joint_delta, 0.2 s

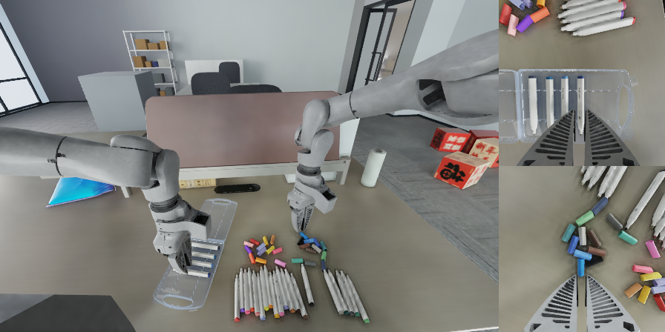R joints 19 -22 -128 -72 -48 62 16, 263 -140 25, 0 0 -100, -53 85 0, 14. L joints -14 67 119 -138 -16 59 -56, 114 219 33, 0 -1 -100, -99 16 -1, 17. Base. Camera -240 25 568, 87 2 -50, 1 -100 -1

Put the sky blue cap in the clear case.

R498500500501500498500501 L494501500498500500493499 B500500500
